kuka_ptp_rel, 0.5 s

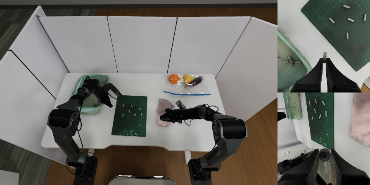R joints 1 96 -37 73 55 -47, 256 -119 120, 9 80 -60, -8 -59 -80, 21. L joints -6 102 -70 -8 56 43, 350 226 129, 8 -15 -99, -72 -69 4, 5. Camera -131 -2 993, 54 3 -84, 3 -100 -2

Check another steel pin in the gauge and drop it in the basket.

R: GRIP(0.0)
L: PTP_REL {A1 7.72, A2 4.98, A3 -8.01, A4 6.28, A5 5.30, A6 -5.23}
L: GRIP(0.0)
